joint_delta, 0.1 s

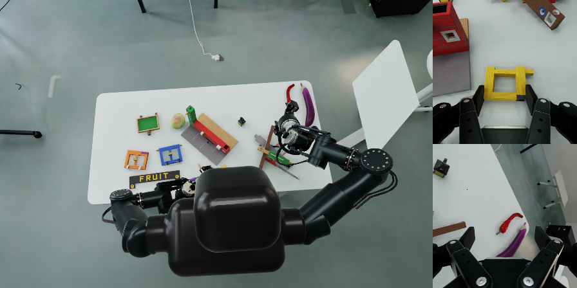R joints 89 -56 -15 110 73 -44 26, 459 -292 224, 71 -9 -70, 60 -46 66, 87. L joints -26 17 -7 -99 -49 22 -24, 249 -14 18, 39 -59 -71, -84 -55 -1, 59. Camera 9 17 1214, 31 -1 -95, -7 -100 -1

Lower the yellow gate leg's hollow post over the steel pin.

L500500500500500500500460
